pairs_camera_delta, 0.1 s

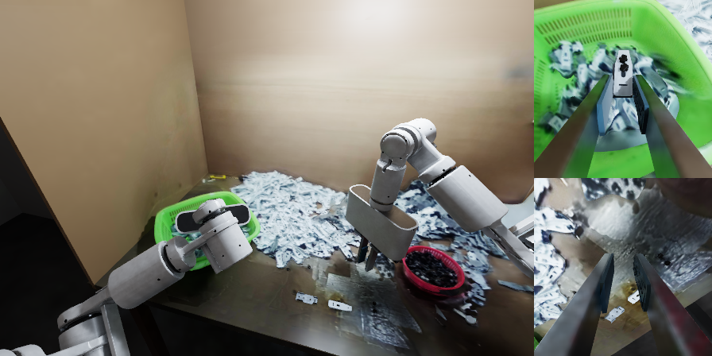R 244 209 633, 2 85 52, 42 47 -78, 19. L -144 132 735, -15 24 96, 98 -12 18, 19. Base. Camera 590, -2 -86 -52

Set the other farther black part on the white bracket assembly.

R: position x=+0 y=+1 z=+0 rotation rx=-0.1 ry=-0.1 rz=-0.1 | L: position x=-13 y=+9 z=+13 rotation rx=+0.0 ry=-0.1 rz=-0.1 grip=-5
